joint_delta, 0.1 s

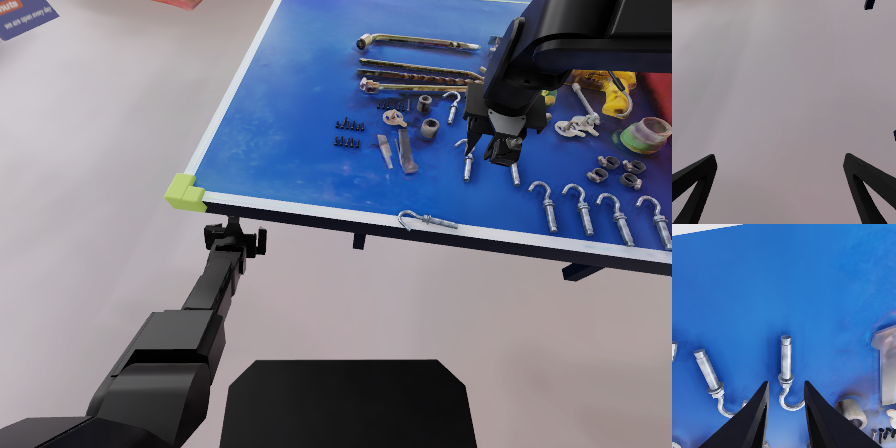R joints -89 37 103 -98 44 71 -39, 561 -202 49, 1 1 -100, 28 96 1, 27. L joints 15 -6 -1 40 -3 2 1, 606 282 -289, 83 11 -55, 1 -98 -18, 99. Torso joints 151. Base. Camera 219 25 407, 50 0 -87, 0 -100 0

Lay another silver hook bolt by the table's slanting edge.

R513494500511500491514501 B500500500
